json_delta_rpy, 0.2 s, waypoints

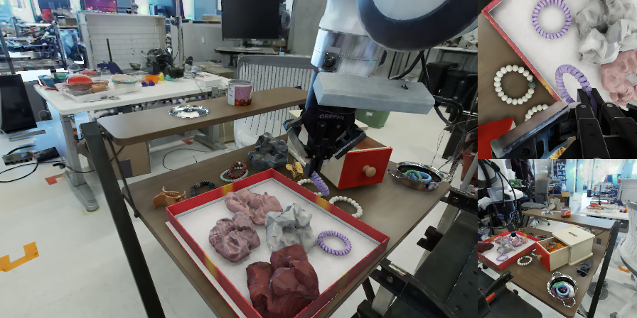R 524 69 108, 9 1 -100, 54 84 5, 8. Camera 278 428 336, 69 -55 -46, -61 -79 4

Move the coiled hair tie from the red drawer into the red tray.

{"arm": {"position": {"x": 0.0, "y": 2.8, "z": -48.4}, "rotation": {"roll": -0.3, "pitch": 0.2, "yaw": -0.6}, "grip": 0.00}}
